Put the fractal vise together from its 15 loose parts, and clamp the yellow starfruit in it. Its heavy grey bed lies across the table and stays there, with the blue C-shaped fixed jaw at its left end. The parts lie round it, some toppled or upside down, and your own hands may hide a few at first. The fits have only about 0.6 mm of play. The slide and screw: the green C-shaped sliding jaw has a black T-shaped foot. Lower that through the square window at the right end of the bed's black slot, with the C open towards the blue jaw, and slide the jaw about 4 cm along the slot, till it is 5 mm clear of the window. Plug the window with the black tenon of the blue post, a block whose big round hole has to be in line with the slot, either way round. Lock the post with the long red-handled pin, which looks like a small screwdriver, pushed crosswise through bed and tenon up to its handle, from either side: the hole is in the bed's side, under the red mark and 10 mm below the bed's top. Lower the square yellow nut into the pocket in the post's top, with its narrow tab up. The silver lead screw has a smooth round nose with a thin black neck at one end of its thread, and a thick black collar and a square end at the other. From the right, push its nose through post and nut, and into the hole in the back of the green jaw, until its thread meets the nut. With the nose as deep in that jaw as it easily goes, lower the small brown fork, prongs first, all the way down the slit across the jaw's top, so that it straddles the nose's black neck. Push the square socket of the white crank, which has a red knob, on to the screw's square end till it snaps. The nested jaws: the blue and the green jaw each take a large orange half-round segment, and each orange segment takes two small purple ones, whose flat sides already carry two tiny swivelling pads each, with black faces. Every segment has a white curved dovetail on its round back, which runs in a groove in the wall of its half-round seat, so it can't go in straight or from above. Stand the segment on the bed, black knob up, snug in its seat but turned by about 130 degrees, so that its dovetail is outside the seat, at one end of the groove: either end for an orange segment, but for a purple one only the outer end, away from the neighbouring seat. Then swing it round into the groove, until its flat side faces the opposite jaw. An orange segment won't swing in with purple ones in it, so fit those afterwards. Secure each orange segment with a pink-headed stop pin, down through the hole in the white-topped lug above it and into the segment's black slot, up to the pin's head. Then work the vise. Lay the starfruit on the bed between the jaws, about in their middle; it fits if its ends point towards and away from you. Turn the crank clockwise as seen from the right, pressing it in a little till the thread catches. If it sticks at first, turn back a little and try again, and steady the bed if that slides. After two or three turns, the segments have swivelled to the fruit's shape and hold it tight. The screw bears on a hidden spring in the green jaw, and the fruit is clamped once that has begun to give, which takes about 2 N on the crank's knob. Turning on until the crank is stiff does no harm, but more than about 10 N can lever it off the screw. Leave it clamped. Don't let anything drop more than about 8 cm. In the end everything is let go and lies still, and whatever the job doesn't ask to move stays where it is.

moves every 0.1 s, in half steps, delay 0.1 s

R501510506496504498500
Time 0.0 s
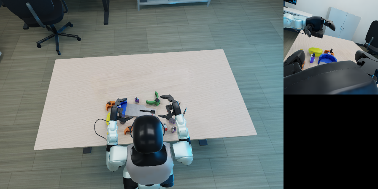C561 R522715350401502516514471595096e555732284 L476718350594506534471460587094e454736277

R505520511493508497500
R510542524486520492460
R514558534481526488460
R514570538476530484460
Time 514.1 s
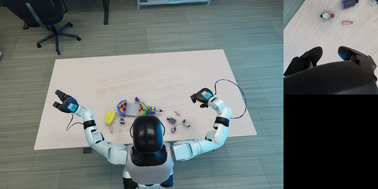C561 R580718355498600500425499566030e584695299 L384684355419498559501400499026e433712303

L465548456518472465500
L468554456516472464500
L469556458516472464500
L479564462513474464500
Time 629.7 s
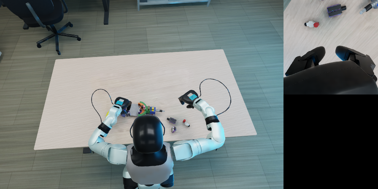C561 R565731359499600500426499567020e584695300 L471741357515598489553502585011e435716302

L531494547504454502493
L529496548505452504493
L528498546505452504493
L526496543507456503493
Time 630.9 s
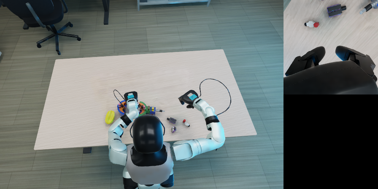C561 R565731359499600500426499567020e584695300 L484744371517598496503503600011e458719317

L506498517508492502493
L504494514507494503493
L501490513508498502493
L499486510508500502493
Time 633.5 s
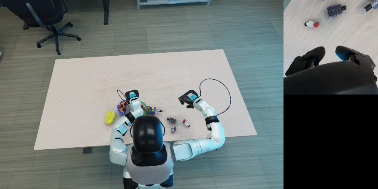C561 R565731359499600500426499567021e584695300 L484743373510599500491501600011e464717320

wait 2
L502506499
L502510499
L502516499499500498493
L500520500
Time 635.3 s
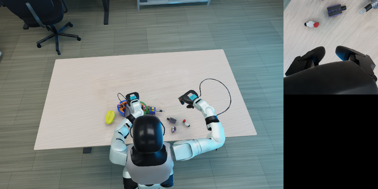C561 R565731359499600500426499567021e584695300 L485751373511599500491501600011e466721318

L501518497
L501514497
L501510497
L502508496
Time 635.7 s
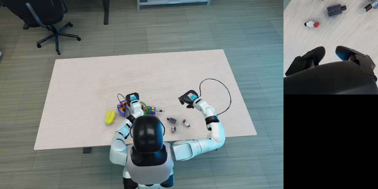C561 R565731359499600500426499567021e584695300 L485753373511599500491501600011e467721317

L502506496
L502504496
L501504497
L501504497
L501504497
hold
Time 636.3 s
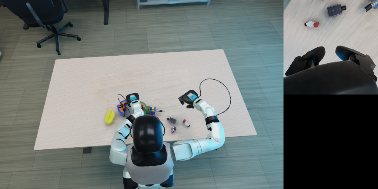C561 R565731359499600500426499567021e584695300 L485753373511599500491501600011e467722317

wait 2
L500500500497500499519
L500500500497500499519
L500500500497500499514
L498498501500500500509
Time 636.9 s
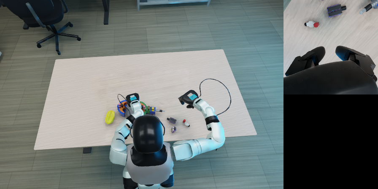C561 R565731359499600500426499567021e584695300 L485754373511599499491502600016e467722317

L498498501501500502507
L501498502500500500507
L501498502500500500506
L501498502500500500506
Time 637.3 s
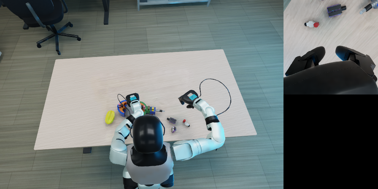C561 R565731359499600500426499567021e584695300 L485754373511599499491502600018e467722317

L502500499500500500505
L500500500500500500505
L500500500500500500505
L500500500500500500505
L500494500500500500505
L500486500500500500505
L496472500502500499505
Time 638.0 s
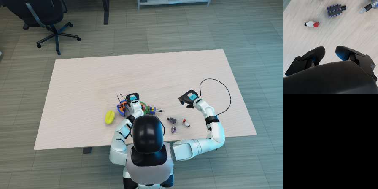C561 R565731359499600500426499567021e584695300 L485753373511599498491503600019e466721317

L490464499502500499505
L486470490493504493540
L488480481485508488540
L483494473478510480540
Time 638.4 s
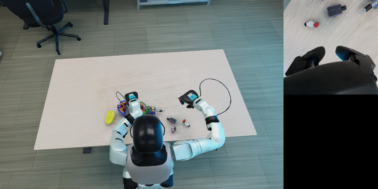C561 R565731359499600500426499567021e584695300 L483748372514599496492506600032e463720318

L486506466474510476540
L486512466473510475540
L487510468473510475532
L487508471475510475522
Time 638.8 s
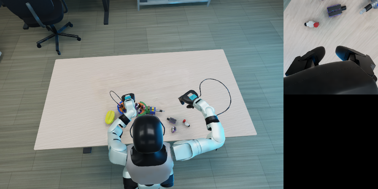C561 R565731359499600500426499567021e584695300 L480749367525595480499521598070e456720316

L485508472476508477514
L490512476481508481510
L491516482483506484508
L494520490489502490506
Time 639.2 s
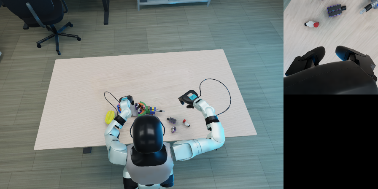C561 R565731359499600500426499567021e584695300 L478751362534588467508533594083e452720314

L494524494494500494505
L493522497498498497505
L499520498
L497518499
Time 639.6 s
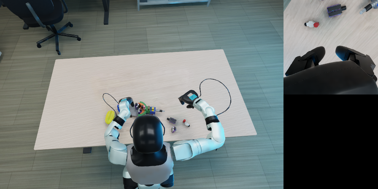C561 R565731359499600500426499567021e584695300 L478755361536586463510536593084e452721313

L499518498
L497514499
L499512498
L497514499
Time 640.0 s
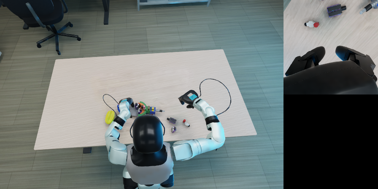C561 R565731359499600500426499567021e584695300 L478757361536586464510535593085e453722312

L499510498
L499506498
hold
hold
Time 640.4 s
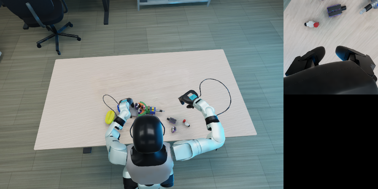C561 R565731359499600500426499567021e584695300 L478758361536586463510536593085e453723312

hold
hold
hold
L504500500
L512502500
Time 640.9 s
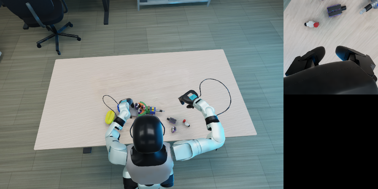C561 R565731359499600500426499567021e584695300 L478758361537585463509536593085e453723312

L514502500
L513500502
L511498503
L512498504
